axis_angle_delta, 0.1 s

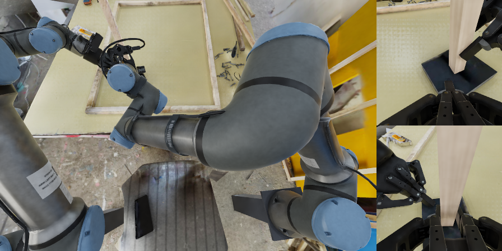R 645 178 55, 71 13 -69, 18 -98 0, 25. L 678 224 11, -19 -76 -62, -98 20 5, 0. Camera 116 -9 648, 37 -8 -93, -9 -99 5

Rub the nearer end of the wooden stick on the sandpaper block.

right position: -0.3 1.0 -0.1; rotation: 0.12 0.99 0.04 0.2; gripper: 0.0
left position: -0.2 0.0 -0.3; rotation: 0.49 0.74 -0.46 0.4
